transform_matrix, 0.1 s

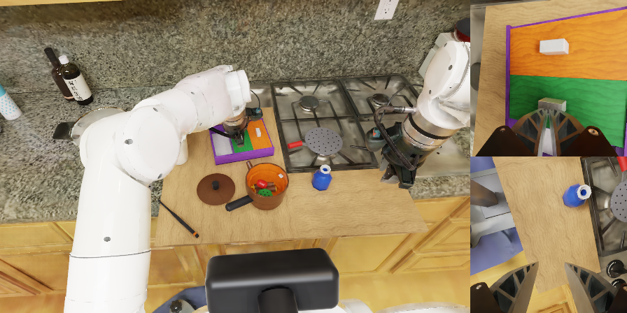R 344 -308 210, 17 1 -99, 95 -25 16, 32. L 637 13 67, 40 -8 -91, -91 -18 -38, 0. Camera -21 27 722, 65 -1 -76, -4 -100 -3
right matrix: 0.247 0.955 0.166 0.344 0.968 -0.252 0.008 -0.308 0.049 0.158 -0.986 0.210; gripper: 0.032
left matrix: 0.132 -0.907 0.400 0.637 -0.980 -0.179 -0.081 0.013 0.145 -0.381 -0.913 0.067; gripper: 0.000

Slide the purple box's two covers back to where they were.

right matrix: 0.246 0.955 0.167 0.344 0.968 -0.251 0.008 -0.308 0.050 0.160 -0.986 0.210; gripper: 0.031
left matrix: 0.141 -0.910 0.389 0.634 -0.979 -0.186 -0.080 0.016 0.145 -0.370 -0.918 0.081
